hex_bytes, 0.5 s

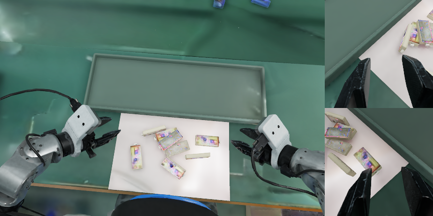R 183 561 106, -61 63 48, 71 16 69, 32. L -120 553 130, 69 57 45, 59 -8 -80, 33. Camera 637, 0 95 30, 100 0 0

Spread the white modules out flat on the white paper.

82F7377C4A828B455C98F82B88E7C052F868A5499C
